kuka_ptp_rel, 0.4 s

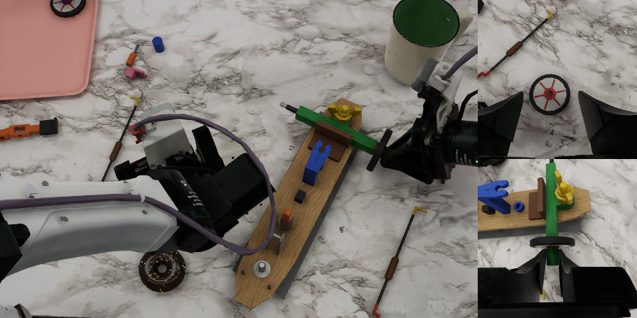R joints 2 88 37 -3 -53 -39, 299 -179 66, 34 80 -49, 87 -46 -15, 18. L joints -55 100 45 -21 -60 -75, 277 147 37, 76 42 -49, 49 -87 1, 84. Camera 1 -1 697, 41 6 -91, 4 -100 -5

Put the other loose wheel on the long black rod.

R: GRIP(4.7)
L: PTP_REL {A1 0.27, A2 0.64, A3 -0.32, A4 1.42, A5 0.07, A6 0.51}
L: GRIP(84.0)
